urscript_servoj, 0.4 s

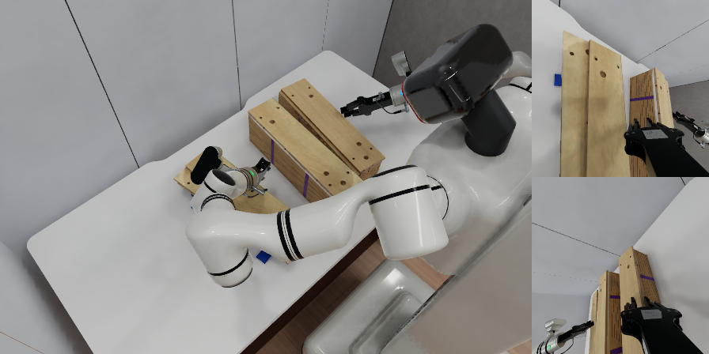R joints 10 81 -133 -67 -15 -31 129, 393 -207 114, 63 62 -47, -10 -54 -84, 24. L joints -35 -72 142 76 -124 -31 -1, 385 134 130, 29 -63 -72, 6 -74 67, 23. Camera -90 553 1032, 42 -38 -82, -67 -74 0
servoj([0.1759, 1.4144, -2.3198, -1.1674, -0.2633, -0.5334, 2.2500]) # right
rq_move(154) # right
servoj([-0.6039, -1.2633, 2.4841, 1.3247, -2.1725, -0.5450, -0.0251]) # left
rq_move(156) # left

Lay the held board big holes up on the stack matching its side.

servoj([0.1894, 1.4252, -2.3299, -1.2014, -0.2679, -0.4888, 2.2575]) # right
rq_move(153) # right
servoj([-0.6088, -1.3445, 2.4569, 1.1936, -2.1873, -0.5910, 0.0571]) # left
rq_move(153) # left
